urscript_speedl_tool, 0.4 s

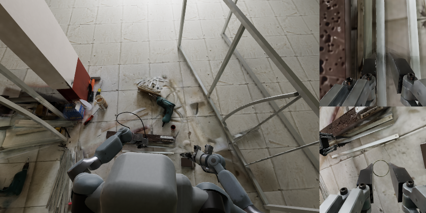R 153 1249 238, -55 79 28, 76 61 -22, 23. L -103 1415 343, 45 89 -4, -7 0 -100, 18. Camera 1428, 0 90 44, 100 0 0

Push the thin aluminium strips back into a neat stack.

speedl(in_tool([0.000, 0.000, 0.000, 0.00, 0.00, 0.00]), a=5) # right
rq_move(203) # right
speedl(in_tool([-0.002, 0.007, 0.006, 0.00, 0.00, 0.00]), a=5) # left
rq_move(210) # left
